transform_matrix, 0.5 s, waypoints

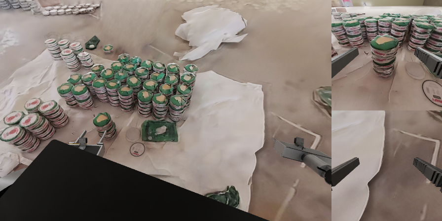R 657 -386 165, 75 1 -67, 2 -100 1, 92. L 388 482 190, 91 29 -31, 31 -95 0, 92. Base. Head 20 52. Camera 142 23 852, 58 22 -78, 34 -94 -1
right matrix: 0.666 0.021 0.745 0.657 0.023 -1.000 0.008 -0.386 0.745 0.012 -0.667 0.165; gripper: 0.092
left matrix: 0.293 0.307 0.905 0.388 0.092 -0.952 0.293 0.482 0.952 -0.002 -0.307 0.190; gripper: 0.092
base: 0.000 0.000 0.000
head: 0.348 0.907

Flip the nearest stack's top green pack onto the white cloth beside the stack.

right matrix: 0.666 0.021 0.745 0.657 0.023 -1.000 0.008 -0.386 0.745 0.012 -0.667 0.162
left matrix: 0.293 0.307 0.906 0.388 0.093 -0.952 0.293 0.481 0.952 -0.002 -0.307 0.187
base: 0.000 0.000 0.001
head: 0.346 0.906
